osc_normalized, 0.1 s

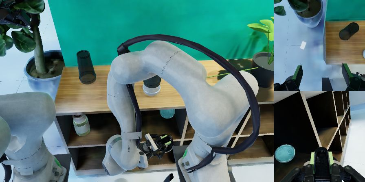R 226 -222 117, 45 -89 -10, -88 -42 -24, 30. L 350 366 691, 50 1 -86, 3 -100 1, 88. Camera -427 -18 1092, 73 -6 -68, -8 -100 0

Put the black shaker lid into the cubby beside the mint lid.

[0.056, -0.023, -0.021, -0.010, 0.018, 0.055, 1.00, 0.000, 0.000, 0.000, 0.000, 0.000, 0.000, -1.00]
